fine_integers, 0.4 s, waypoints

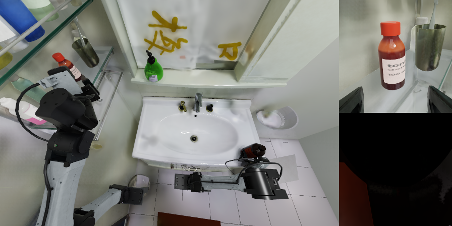R 104 -586 53, 94 -34 -6, -34 -93 -11, 75. L 369 197 541, 92 39 2, 39 -92 -1, 64. Camera 20 -94 828, 50 -5 -86, -16 -99 -4
10400,-58605,5294,21246,-4927,20331,7479,36871,19718,54102,-19822,-3863,-20079,6353

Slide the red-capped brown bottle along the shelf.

9784,-58869,8703,20879,-3843,20026,5238,36894,19744,54112,-19819,-3889,-20099,6382
